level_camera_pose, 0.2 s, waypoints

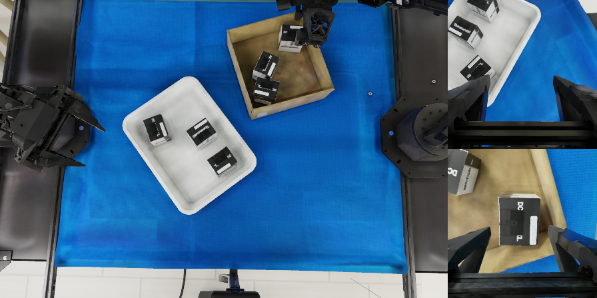R 181 800 447, -27 96 2, 5 -1 100, 64. L -262 652 126, 63 72 -30, -43 0 -90, 70. Camera 877, -1 98 18, 100 1 0
R545700362473596502505499600064 L435663281563572470457500410070

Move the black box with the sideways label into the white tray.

R545703362473596502505500600065 L434663281563572470457500410070
